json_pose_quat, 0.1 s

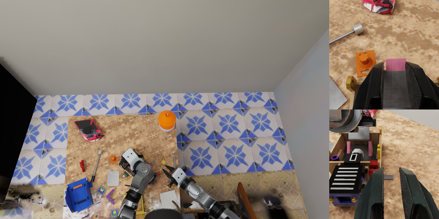R 284 -12 106, 65 72 -25, 74 -67 -1, 14. L 362 178 80, 58 63 -51, 72 -69 -3, 19. Camera 73 13 1146, 44 -3 -90, -3 -100 2
{"right": {"position": [0.284, -0.012, 0.106], "rotation": [0.251, -0.726, -0.317, -0.557], "gripper": 0.014}, "left": {"position": [0.362, 0.178, 0.080], "rotation": [0.207, -0.802, -0.333, -0.451], "gripper": 0.019}}

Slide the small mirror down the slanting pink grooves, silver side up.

{"right": {"gripper": 0.013}, "left": {"position": [0.362, 0.176, 0.079], "rotation": [0.206, -0.802, -0.334, -0.451], "gripper": 0.000}}
